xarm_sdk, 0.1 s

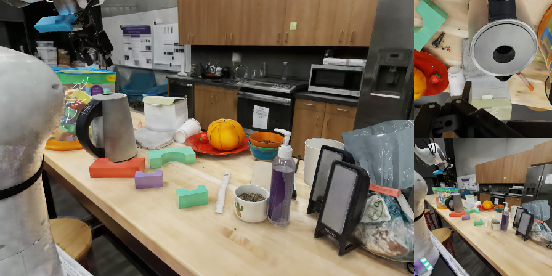R 438 382 319, 37 4 -93, -10 100 0, 88. Camera -91 -404 376, 77 54 -33, 57 -82 -1
arm.set_servo_cartesian([437.6, 381.9, 318.8, 179.8, 22.0, -174.6])
arm.set_gripper_position(848)

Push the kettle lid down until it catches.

finish()
